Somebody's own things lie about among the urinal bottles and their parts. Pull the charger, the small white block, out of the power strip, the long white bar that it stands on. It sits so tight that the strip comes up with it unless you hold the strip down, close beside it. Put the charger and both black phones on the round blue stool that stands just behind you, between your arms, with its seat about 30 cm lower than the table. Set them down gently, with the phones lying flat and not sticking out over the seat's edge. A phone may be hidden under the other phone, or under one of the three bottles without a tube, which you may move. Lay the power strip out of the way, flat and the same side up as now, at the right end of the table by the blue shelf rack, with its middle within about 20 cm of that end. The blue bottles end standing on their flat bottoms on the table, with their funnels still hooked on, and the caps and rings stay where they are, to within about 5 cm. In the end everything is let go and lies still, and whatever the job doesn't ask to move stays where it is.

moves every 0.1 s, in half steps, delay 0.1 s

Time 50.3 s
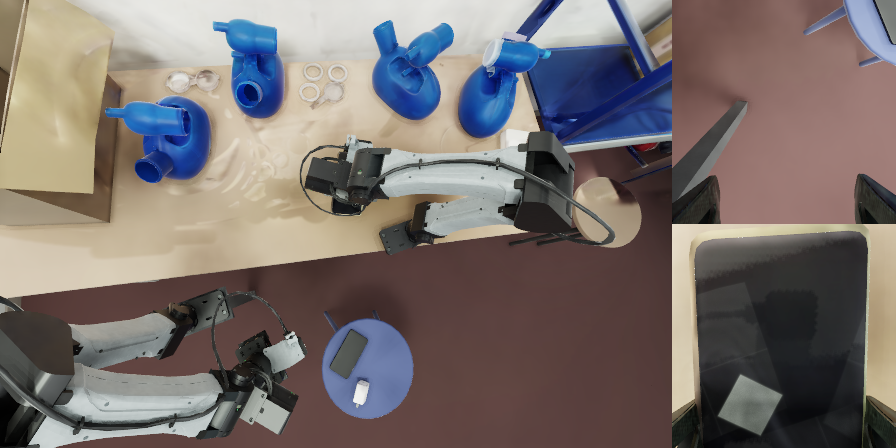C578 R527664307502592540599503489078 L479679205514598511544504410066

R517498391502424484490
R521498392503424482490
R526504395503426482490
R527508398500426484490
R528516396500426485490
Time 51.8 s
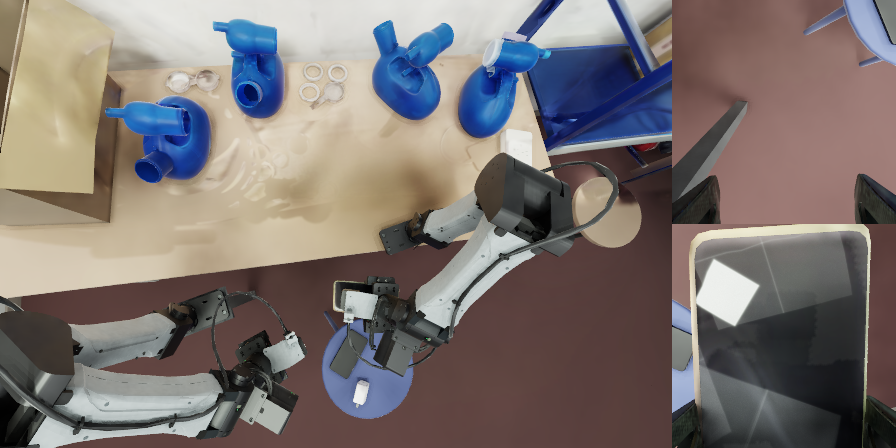C578 R534676238473596509509493599078 L479679205514598511544504410066

R549586372485416494490
R549586372485414496490
R549586372485412496490
R547586370482412497490
R547582364478410496490
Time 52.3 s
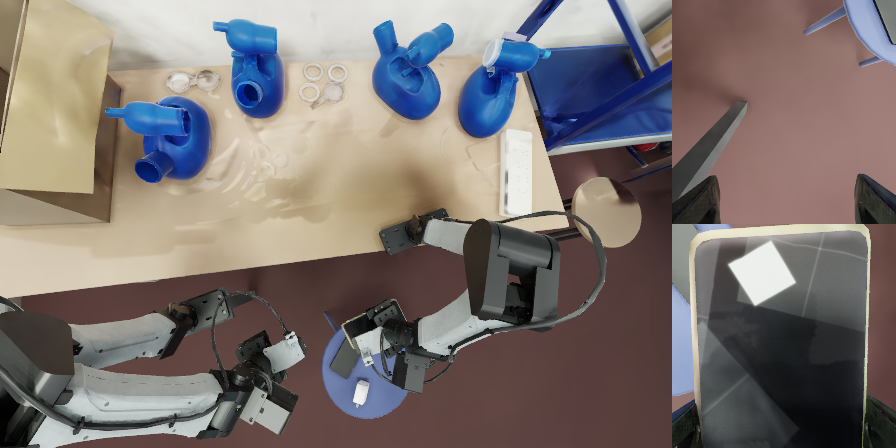C578 R542696217476597495454493589078 L479679205514598511544504410066

R551584363476410498490
R555584364476408496490
R565590366478406496490
R571592368479406494490
R578600372477406494490
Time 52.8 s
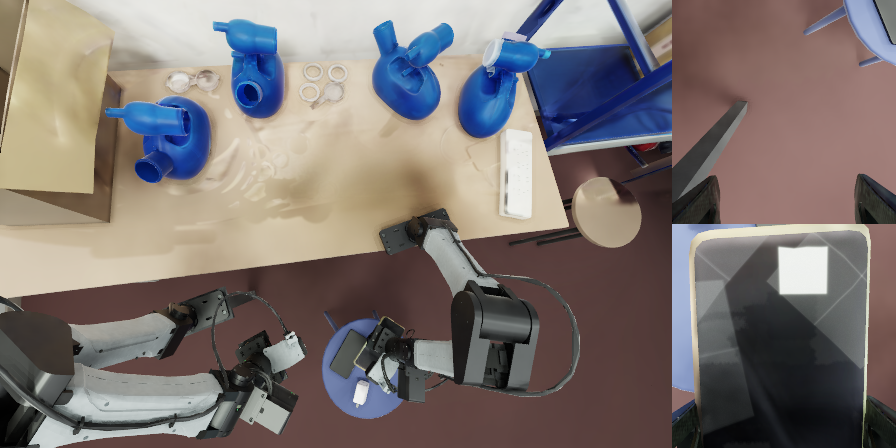C578 R548713199482597482419496559078 L479679205514598511544504410066

R585608378479408492490
R576610394482422491490
R568608409482434491490
R549594432484454491490
R534586449486470490490
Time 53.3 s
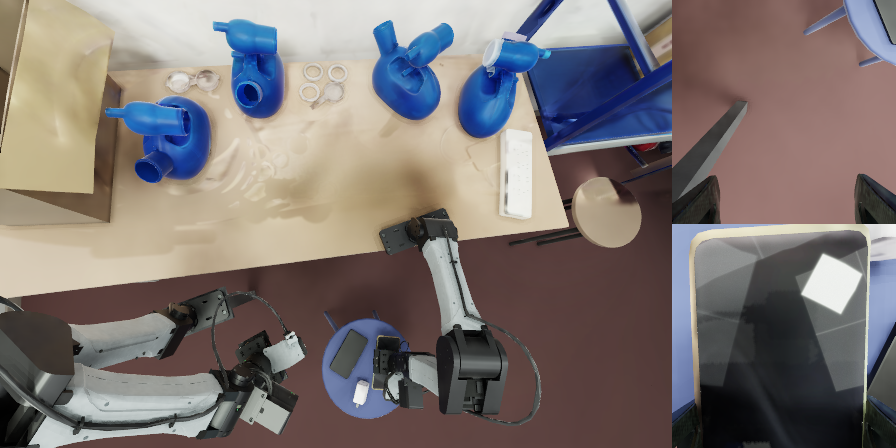C578 R559740177495596472401499512078 L479679205514598511544504410066

R526562466488482491490
R524544471490486491490
R523524477490490491490
R523514477490490491490
R523510483490490491490
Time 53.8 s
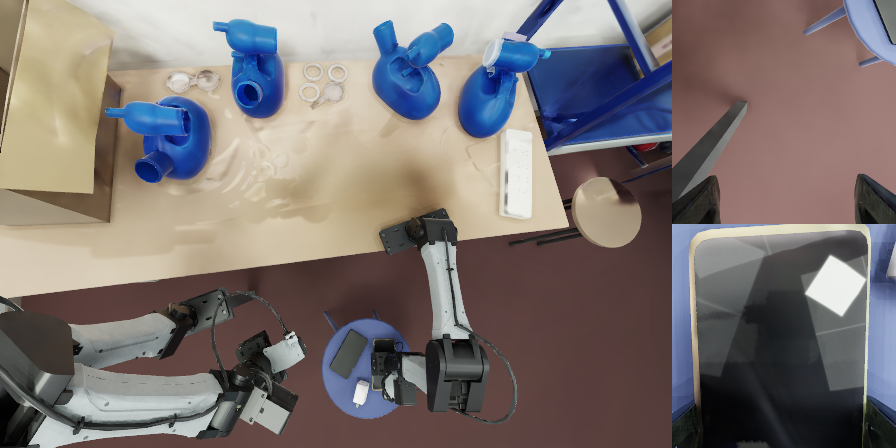C578 R560750173497595470400499506078 L479679205514598511544504410066

R523508492492490490490
R522508494494492490490
R522508494494492490490
R522508494494492490490
R520506495494492492490
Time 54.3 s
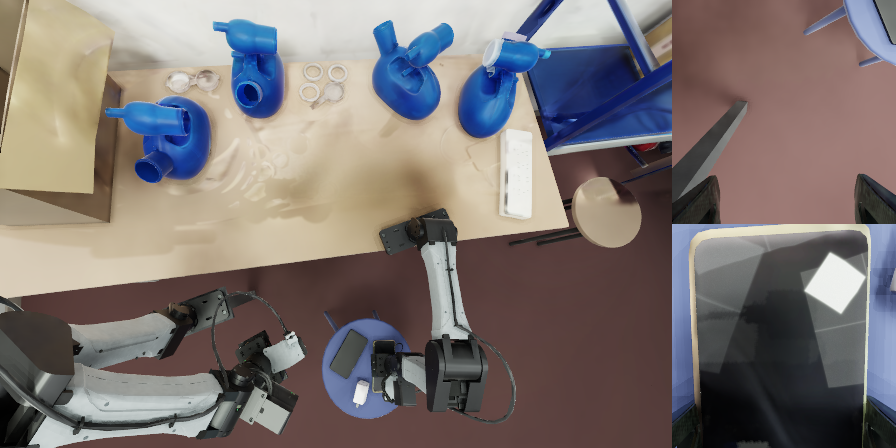C578 R561751171498595468400500505078 L479679205514598511544504410066

R517504498498494493490
R510502501
R505502503
hold
hold
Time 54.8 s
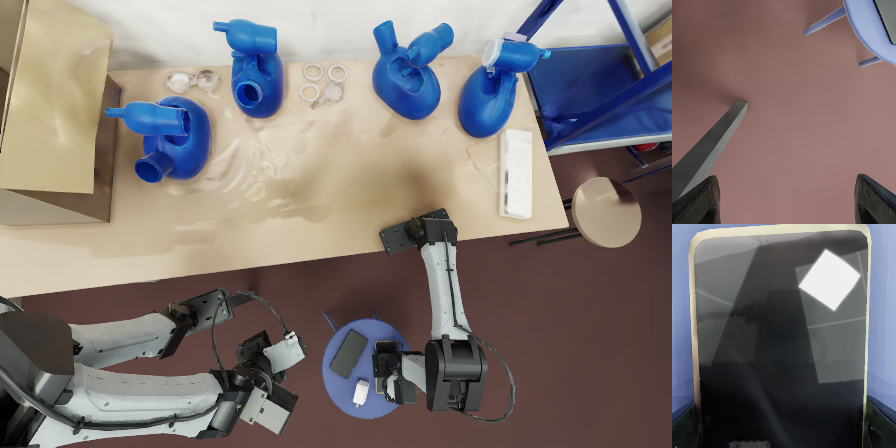C578 R563752170502594467400503502078 L479679205514598511544504410066

hold
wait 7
R499500504500500500520
R499500502500500500520
R499500502500500500518
hold
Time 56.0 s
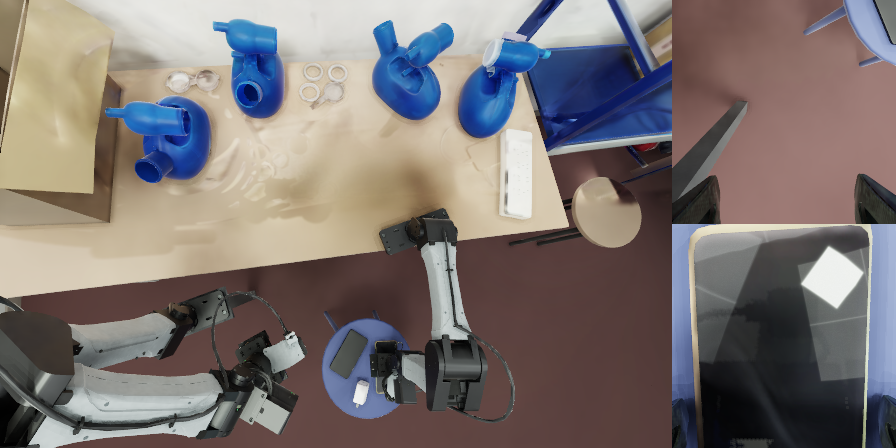C578 R563752171502594467400503502096 L479679205514598511544504410066

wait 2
R498486491
R498474485
R498446470
R497420456
R497384456
R498362462494500500500
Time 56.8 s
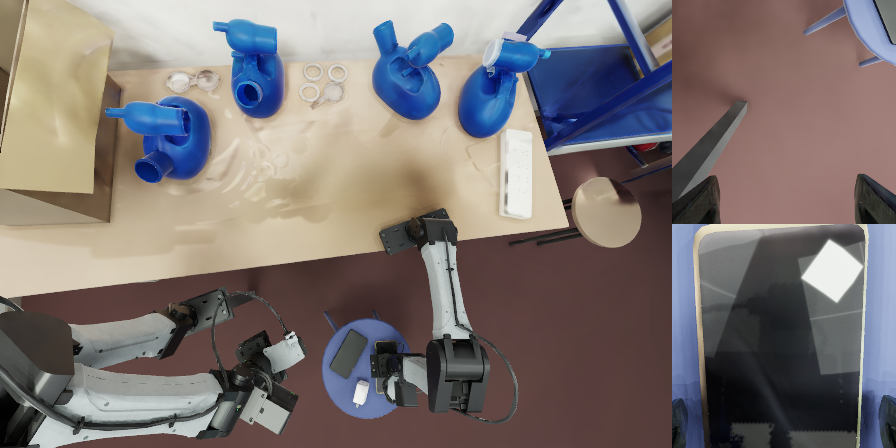C578 R563748170502595469400503502097 L479679205514598511544504410066

R498366491
R500386516
R500418525
R499438520
R498458506
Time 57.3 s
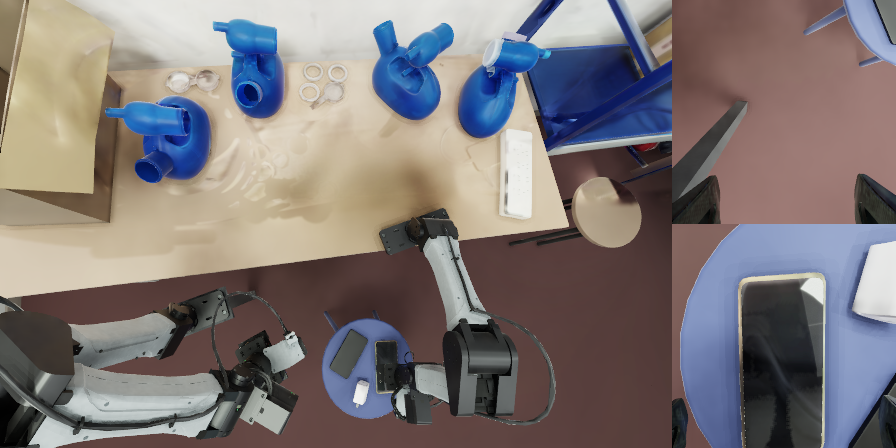C578 R563728170502594467400503502097 L479679205514598511544504410066

R499466498
R498472491
R498474491
R499474489
R499472489
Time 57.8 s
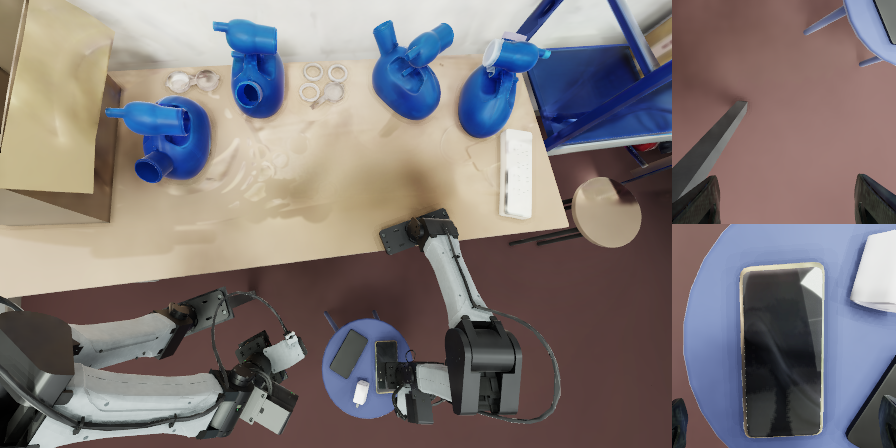C578 R563727172502595468400503502097 L479679205514598511544504410066

R499476487
R498484491
R501496498
hold
hold
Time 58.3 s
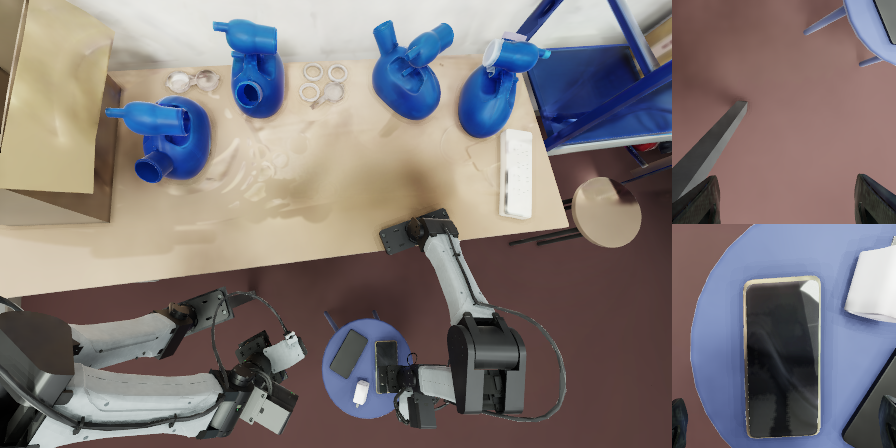C578 R563723170502594466400503502097 L479679205514598511544504410066

hold
hold
hold
hold
hold
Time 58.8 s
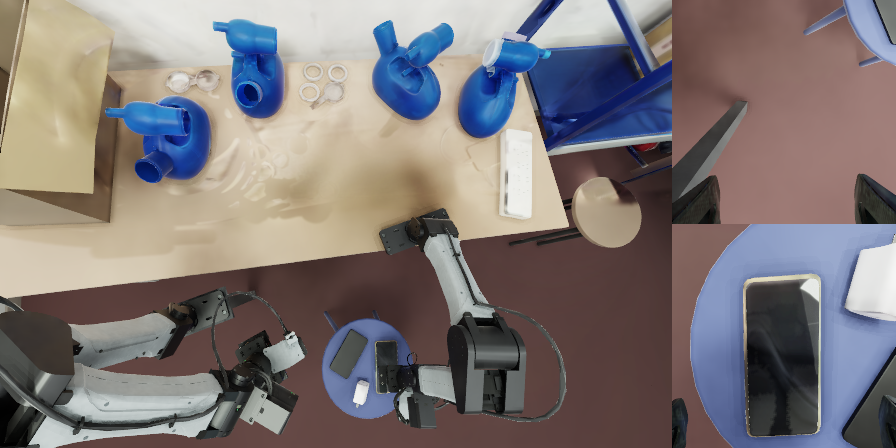C578 R563723170502594467400503502097 L479679205514598511544504410066

hold
hold
hold
hold
hold
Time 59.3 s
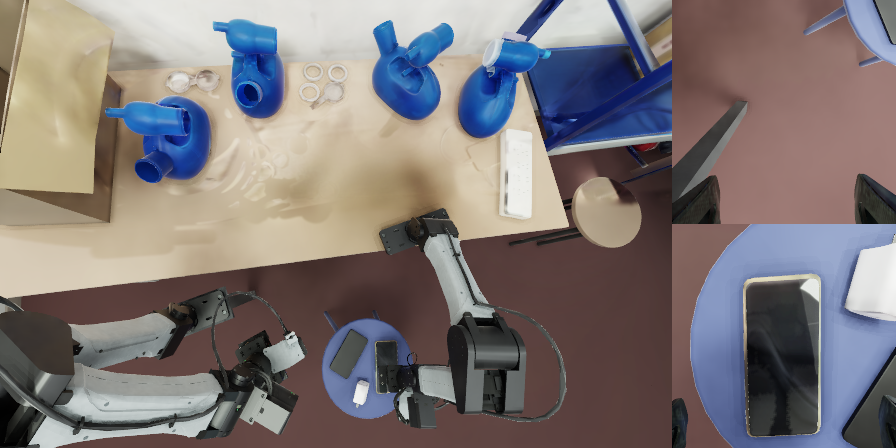C578 R563723170502594467400503502097 L479679205514598511544504410066

hold
hold
hold
hold
hold
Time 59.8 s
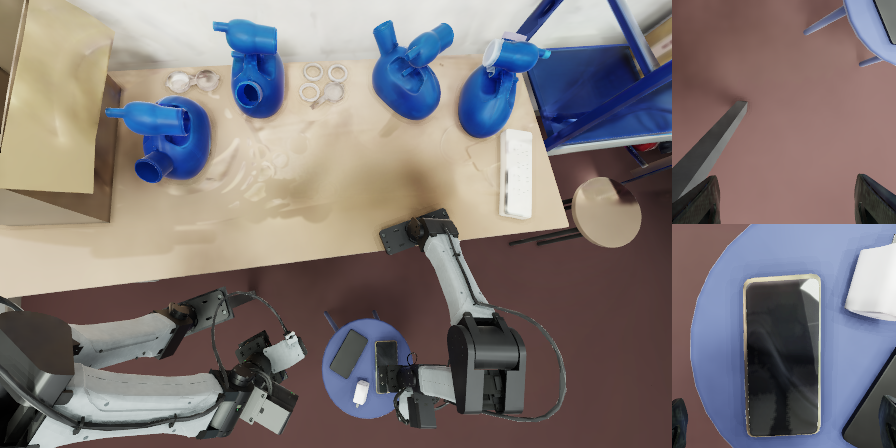C578 R563723170502594467400503502097 L479679205514598511544504410066

done
